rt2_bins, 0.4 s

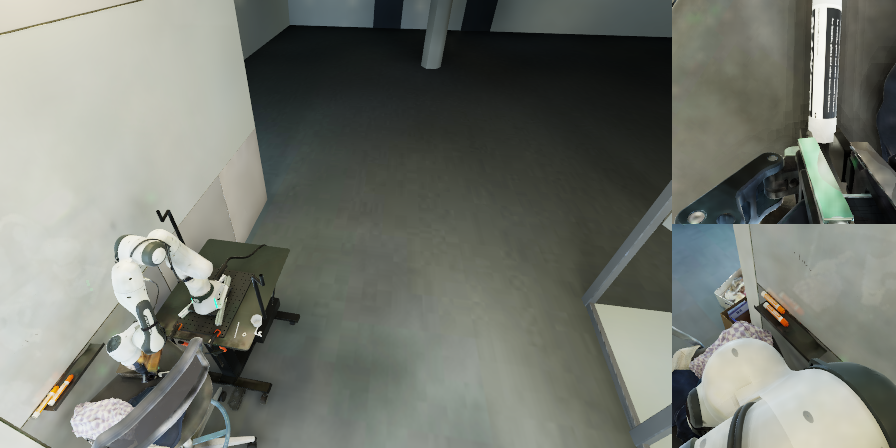R 414 -34 -20, -12 13 -98, 94 32 -8, 18. Camera 980 988 1608, -74 -17 -65, -22 97 0

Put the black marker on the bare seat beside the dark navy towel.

0 127 129 128 128 128 128 255
